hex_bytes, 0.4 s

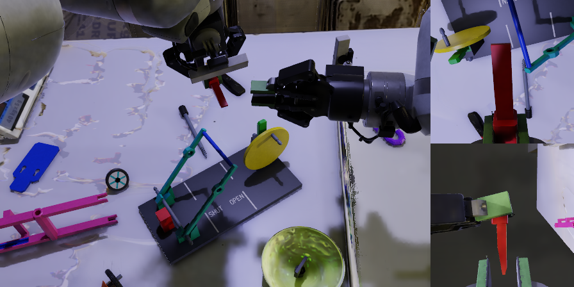R 25 517 518, -98 1 19, 1 100 1, 24. L -54 515 560, 5 99 12, -95 8 -29, 18. Camera 846, -7 78 63, 100 9 0

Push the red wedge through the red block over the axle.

7F8804803800800800BAE800800800800800808FF3
